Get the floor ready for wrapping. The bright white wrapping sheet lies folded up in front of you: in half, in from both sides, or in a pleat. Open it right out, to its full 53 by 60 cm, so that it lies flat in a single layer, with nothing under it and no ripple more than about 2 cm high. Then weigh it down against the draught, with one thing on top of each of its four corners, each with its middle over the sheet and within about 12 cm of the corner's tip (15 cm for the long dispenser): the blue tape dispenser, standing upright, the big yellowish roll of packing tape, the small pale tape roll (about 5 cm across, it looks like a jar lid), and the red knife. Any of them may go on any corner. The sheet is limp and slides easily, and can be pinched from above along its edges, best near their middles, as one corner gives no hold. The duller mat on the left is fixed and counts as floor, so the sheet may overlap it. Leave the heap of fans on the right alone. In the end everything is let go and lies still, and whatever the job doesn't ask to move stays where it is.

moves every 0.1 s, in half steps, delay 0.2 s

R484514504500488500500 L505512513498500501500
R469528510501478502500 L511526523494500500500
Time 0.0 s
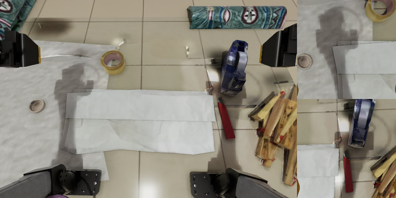C566 R573559303504586551600498496093 L422562302501589546600500498093

R439554520501456502486 L522552550489500500489
R412564528508436503486 L528572573485498500489
R393570533512420504482 L537592593483496500484
R384570539517412506489 L539600605484494502489
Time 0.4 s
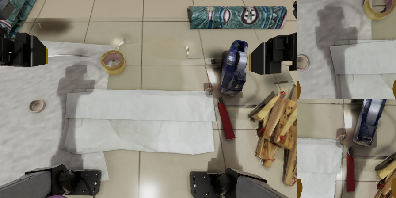C566 R566570304495589545599500511081 L425569307503592540600499495083

R382570544522408506484 L539604611484492502484
R379572547521406509489 L540602613484492502490
R378578550519406510484 L538600614484492502485
R377586553517406511489 L542588619488494503490
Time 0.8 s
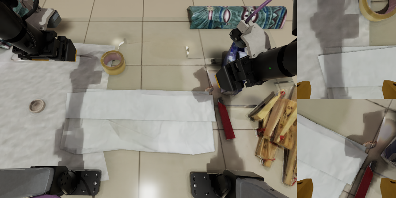C566 R549585308473588539586503552060 L432588322502597525600499494063

R377588548515406511484 L541580615490494502485
R376588544516404513489 L542580606488494503490
R381582540514404514484 L534574588492494501494
R385578535514404514489 L531568569494494502500
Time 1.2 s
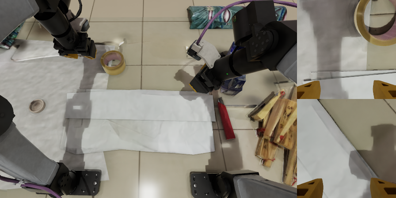C566 R530601316456587523554505584039 L439605341501599516600500495043

R391568534514422514491 L523550547496494501500
R393558540517442515500 L518534540
R407550532514464514500 L513516527
R420546531511480513500 L506508515
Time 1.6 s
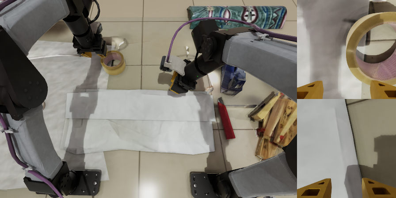C566 R513618319448586503517507598025 L443615350500599512600500496043

R444536526509490512500 L506502509
R461532522506496510500 L505500507
R477518513502498510500 L505502507
R484510504499498509500 L504502505
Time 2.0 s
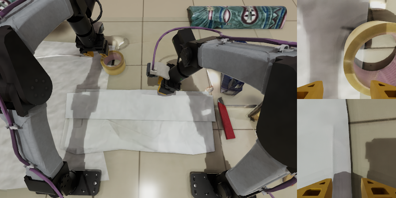C566 R505626323447584503508502600025 L443616351500599513600500497043

R487508494494498507500 L503504503
R487506490494498507500 L502504499
R489508489492498507500 L501504497
R489508489492498507500 L499502496
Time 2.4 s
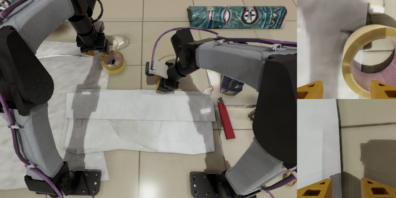C566 R504626325446584505508499600025 L444616353500599514600500497043

R491508488493500505500
R494506490494500502500
R497502493
R496500495
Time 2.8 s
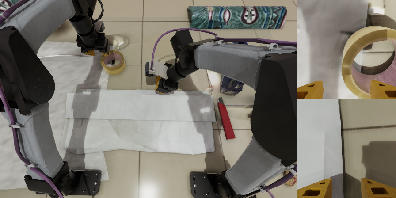C566 R503627324444583503507501600025 L444616353500599514600501498043

hold
hold
hold
hold
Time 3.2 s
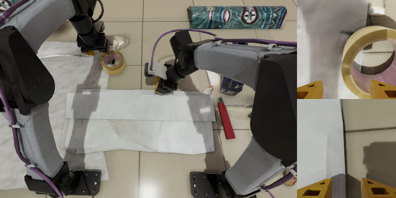C566 R502627323443582502507502600025 L444616353500599514600501498043

hold
R503508497500498500500
R503512497499496498500
R503514497
R501516497
R502516499
R502516499
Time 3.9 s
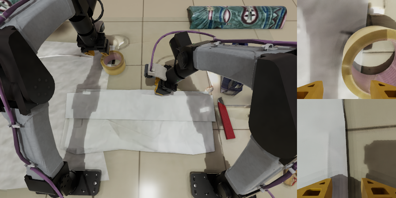C566 R503629323444583501507504600025 L444616353500599514600501498043

R501516502504496500500
R500518504505496502500
R498514507505496502500
R498516507505496502500
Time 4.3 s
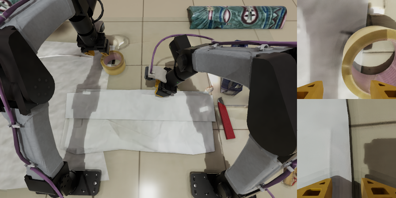C566 R503632322444583500507505600025 L444616353500599514600501498043

R498514507507496502500
R500514506507496502500
R500500500500500500500
R500500500
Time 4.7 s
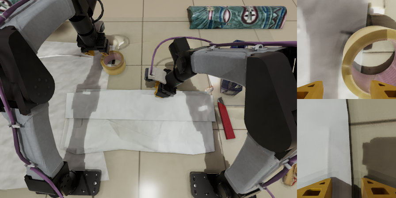C566 R503633322443582500507505600025 L444616353500599514600501498043

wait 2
R501494502
R501488502
R501488502
R501488502
R501488502
R501488502
R501488502
R501488502
R499488503
R500490504
R498490507
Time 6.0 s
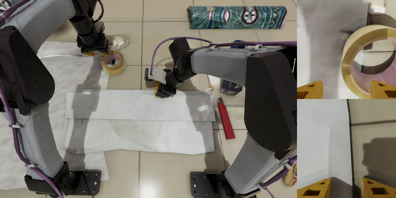C566 R503633321443582499507506600025 L444616352500599513600501498043

R499490509
R499492509
R500494506
R500494506
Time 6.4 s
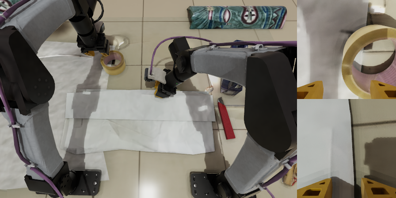C566 R503633321444583499507506600025 L444616352500599513600501498043

R500494506
R500494506
R500494506
R500494506
R500496504
R500496504
R499496503
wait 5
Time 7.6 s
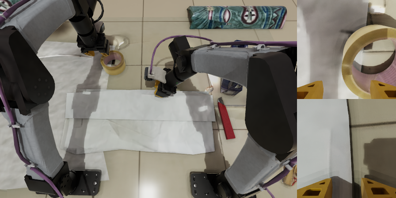C566 R503632322444583499507505600025 L444616352500599513600501498043

R500502500501500502476 L499520498
R500502500501500502476 L500542496
R500502500501500502492 L500556500
R500502500501500502493 L502552516508502499500
R501502497500500500493 L502536532514502499500
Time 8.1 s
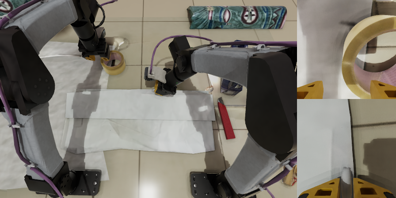C566 R502632322444583500507505600009 L443624348499600506600501498043

L502532533514502499500
R501502497 L503522529513502499500
R500502496 L503514525510502498500
R500502496 L502510521508502499500
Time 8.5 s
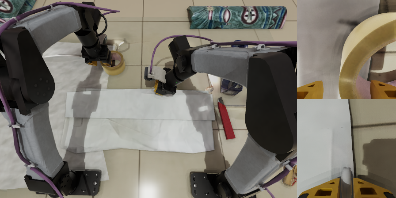C566 R502632322443582500507504600009 L444629349499600509600501498043

R503502497 L503508518506502500500
R503502497 L504508516
R500504496 L503508514
R500504496 L501508513
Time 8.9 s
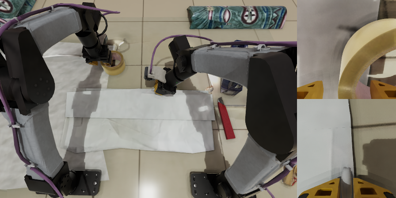C566 R502632322443582500507504600009 L444629350499599511600501498043

R501502497 L499508509
L500508506
L501508502
L501506502
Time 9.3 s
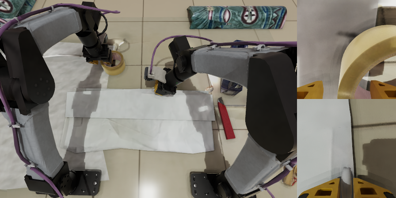C566 R502632322443582500507504600009 L444629351500599513600501497043

hold
hold
L501496502
L499496503
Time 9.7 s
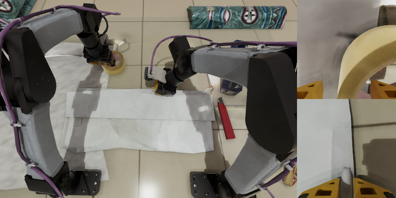C566 R502632322443582500507504600009 L444630351500599512600501497043

L501496502
L501496502
L501496502
L499496503
L499496503
L501496502
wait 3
L499498498500498500460
L500498500500498500460
L500500500500498500481
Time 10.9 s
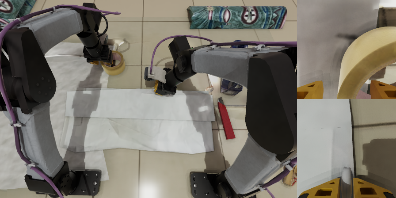C566 R502632322443582500507504600009 L444630352500599513600501497020

L500498500502500499487
L500498500501500497487
L502500499499498498487
L501478497
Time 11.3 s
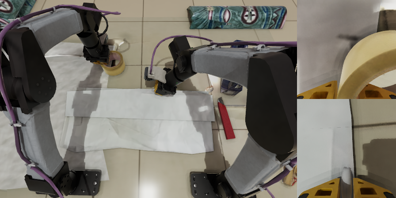C566 R502632322443582500507504600009 L444630352499599513600501497014

L501456497
L496426489
L491406471
L475416420
L461416380
L446424345
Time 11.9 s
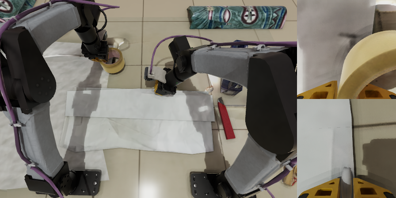C566 R502632322443582500507504600009 L443625350499599511600502497014

L436440347513500499490
L435460351514502499490
L439474356514502499490
L443478359514504497490
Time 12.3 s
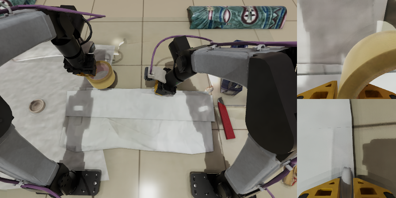C566 R502632322443582500507504600009 L434617321498600507600502499014

L444480357514504497490
L447482355512506497490
L452488351509508496490
L462502365507510495490
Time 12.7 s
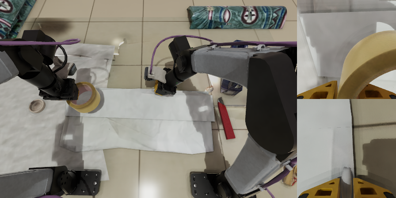C566 R502632322443582500507504600009 L424615296497599511600503501014

L471516372502510495490
L489542406499512492490
L500562434497514493490
L510566464499514492490
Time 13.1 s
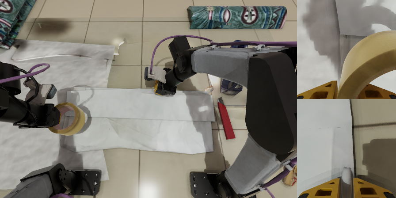C566 R502632322443582500507504600009 L415616277495599514600504503014

L510560487504510494490
L507534508511508496490
L505516513512504497490
L506506510509504496490
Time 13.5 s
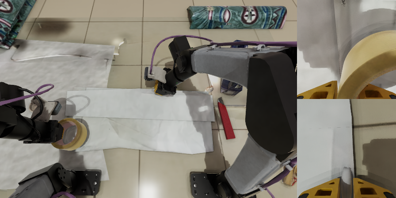C566 R502632322443582500507504600009 L416625271498600509600502498014

L508506503507502495490
L509508501504502494490
L510508498504502494490
L508506499504502494490
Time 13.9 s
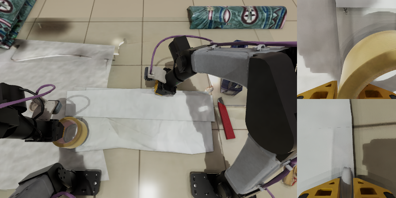C566 R502632322443582500507504600009 L415626273498599512600503498014

L506502498
hold
L501496502
hold
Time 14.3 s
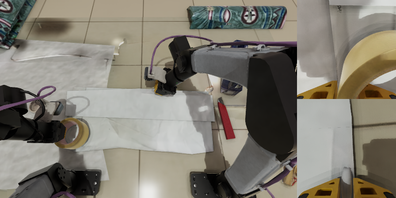C566 R502632322443582500507504600009 L417627272500599513600500497014

hold
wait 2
L500508500
L500514500
L500518500
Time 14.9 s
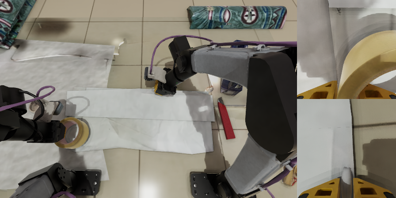C566 R502632322443582500507504600009 L417626272501599514600500497014

L498518501
L499514503
L499512503
L499508503498500501523
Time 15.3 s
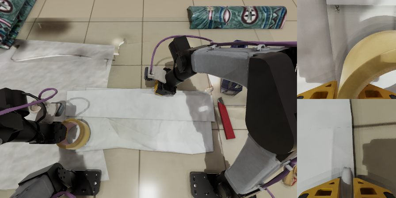C566 R502632322443582500507504600009 L417629272500599514600500497014

L499506503498500501523
L498506501498500501519
L499506498
L501506497
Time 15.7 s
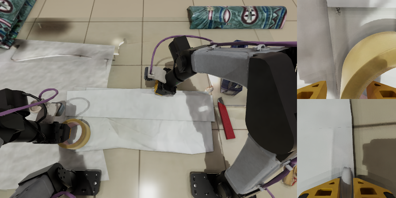C566 R502632322443582500507504600009 L417629273500599515600501497036

L501506497
L501506497
L501504497
L499484496
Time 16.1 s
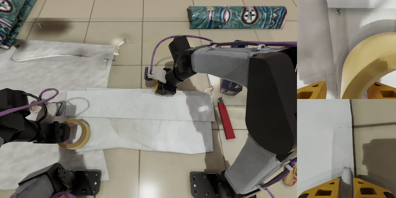C566 R502632322443582500507504600009 L417630272500599514600500497036

L499466496
L494432500
L488400507
R500480496 L456410530507500502519
